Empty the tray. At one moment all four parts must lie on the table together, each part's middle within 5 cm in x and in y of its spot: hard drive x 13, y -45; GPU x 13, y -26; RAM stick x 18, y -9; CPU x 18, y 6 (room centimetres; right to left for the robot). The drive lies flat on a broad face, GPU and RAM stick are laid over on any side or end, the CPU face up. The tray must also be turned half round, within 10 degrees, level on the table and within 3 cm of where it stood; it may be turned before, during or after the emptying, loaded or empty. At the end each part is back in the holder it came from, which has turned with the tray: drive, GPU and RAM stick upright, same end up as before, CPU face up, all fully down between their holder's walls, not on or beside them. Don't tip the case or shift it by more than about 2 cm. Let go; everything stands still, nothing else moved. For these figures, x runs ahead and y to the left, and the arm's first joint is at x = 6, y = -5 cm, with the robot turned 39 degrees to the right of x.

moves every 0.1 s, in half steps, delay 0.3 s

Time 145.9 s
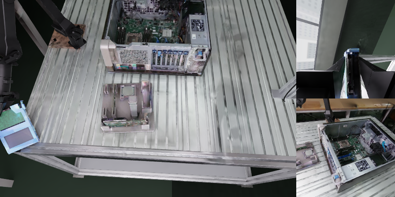C563 R363670313489550414477583552021

hold
R500492496504500503490
R502486490507500505490
R502482487511500508490
R504482486513500507490
R505484488514500506490
R505484488515500508490
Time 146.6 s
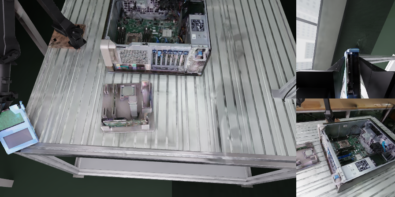C563 R363669312488553416475580555021

R504482486515500508490
R504482486515500508490
R506480486513500507490
R508482485514500506490
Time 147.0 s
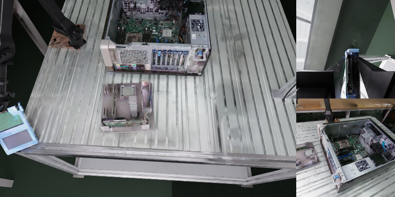C563 R364666309485561422472573562020

R508478485515500508490
R507478487515500508490
R523474492514498506490
R539472497517496502490
